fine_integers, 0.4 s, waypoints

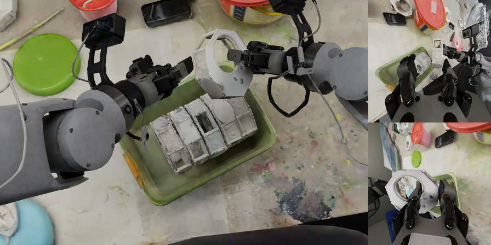R 513 -103 215, 44 66 -61, 17 -73 -66, 41. L 468 23 296, 59 -55 -59, -10 -77 63, 62. Camera 188 24 1027, 25 -2 -97, -8 -100 0
51288,-10270,21538,-23063,95,-6229,4050,46767,2326,29574,23277,1577,8032,6163

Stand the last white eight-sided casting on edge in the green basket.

50976,-8304,22062,-22661,914,-6224,0,47702,2167,30475,22863,1216,7966,6230
